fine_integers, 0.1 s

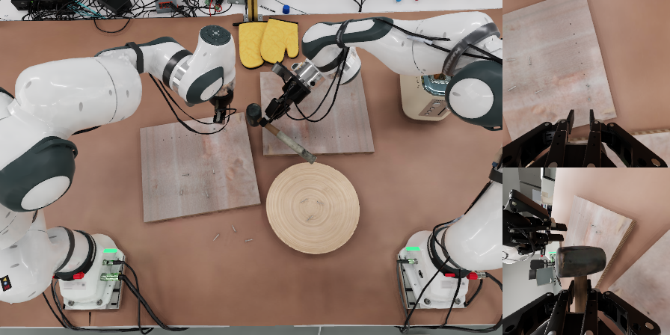R 402 -24 127, -51 69 -51, 37 -36 -86, 25. L 419 114 140, -1 8 -100, 99 -13 -2, 30. Camera -97 -4 1034, 36 3 -93, -1 -100 -3
40212,-2383,12669,-19875,-7572,3306,2463,41897,11407,14009,-23055,-20288,-642,3050

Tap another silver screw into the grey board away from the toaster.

40245,-1334,12642,-19872,-7546,3301,41,36640,16494,12323,-20169,-19320,-4562,3505
